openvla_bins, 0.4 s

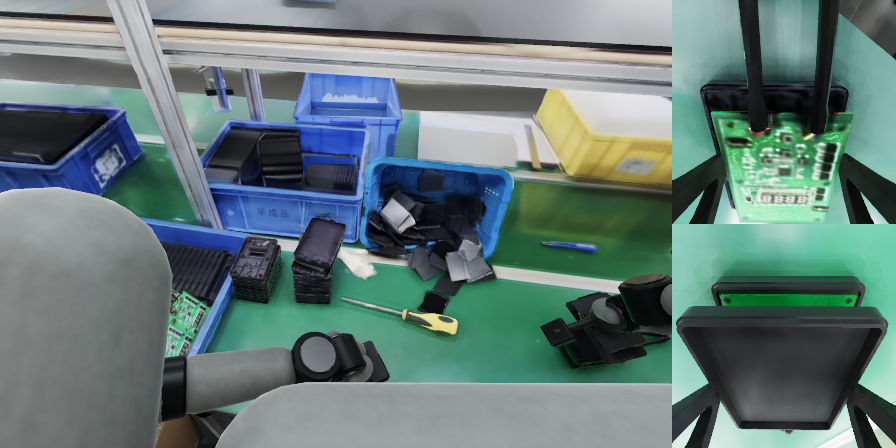R 531 235 676, 34 63 70, -13 -71 70, 80. L 24 300 631, -6 62 79, -92 28 -29, 70. Base. Camera 694, 0 -70 -71

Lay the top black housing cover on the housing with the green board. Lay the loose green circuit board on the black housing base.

129 133 134 128 128 128 112 129 129 129 128 128 128 82 128 128 128
